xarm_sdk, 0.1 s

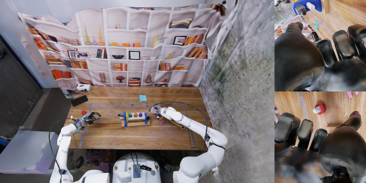R 568 -172 135, -3 -5 -100, -84 -55 5, 91, tips 31 -115 241, 30 -226 240, 36 -146 143, 59 -145 137, 72 -151 119. L 523 336 187, -2 -98 -21, 82 10 -56, 28, tips -44 154 224, -43 193 222, -21 159 126, 2 160 127, 18 171 111. Camera -65 37 1289, 62 -3 -78, -2 -100 2
right.set_servo_cartesian([568.2, -172.5, 134.6, 176.9, -1.3, -56.8])
right.set_gripper_position(826)
right.move_thumb(31.2, -115.2, 241.4)
right.move_index(30.2, -225.9, 240.0)
right.move_middle(36.0, -145.8, 142.9)
right.move_ring(59.4, -145.4, 137.5)
right.move_little(71.8, -151.1, 118.6)
left.set_servo_cartesian([522.5, 335.7, 187.1, -110.7, 53.5, 161.8])
left.set_gripper_position(254)
left.move_thumb(-43.7, 153.9, 224.0)
left.move_index(-42.6, 192.7, 221.9)
left.move_middle(-20.7, 159.5, 126.4)
left.move_ring(1.8, 160.0, 126.6)
left.move_little(18.1, 171.4, 111.1)

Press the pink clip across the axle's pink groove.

right.set_servo_cartesian([558.2, -198.8, 117.2, 174.6, 2.8, -62.2])
right.set_gripper_position(850)
right.move_thumb(31.3, -115.6, 241.5)
right.move_index(30.5, -225.3, 240.2)
right.move_middle(35.9, -145.9, 142.7)
left.set_servo_cartesian([522.4, 335.7, 187.1, -110.5, 53.4, 161.9])
left.set_gripper_position(274)
left.move_thumb(-43.3, 154.7, 223.7)
left.move_index(-42.5, 192.5, 221.8)
